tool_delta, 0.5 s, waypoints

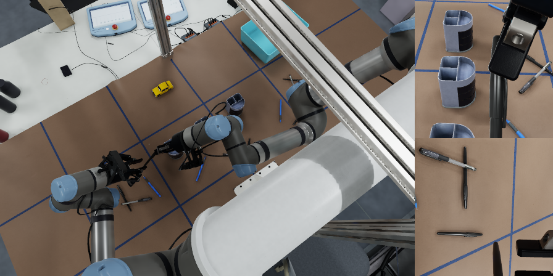R -186 993 263, -74 67 -8, -60 -70 -39, 8. L -259 1037 221, 59 71 39, 55 0 -84, 33. Camera 1361, 0 95 30, 100 0 0

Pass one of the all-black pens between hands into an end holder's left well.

R442433565545505484492 L499499496500500500499
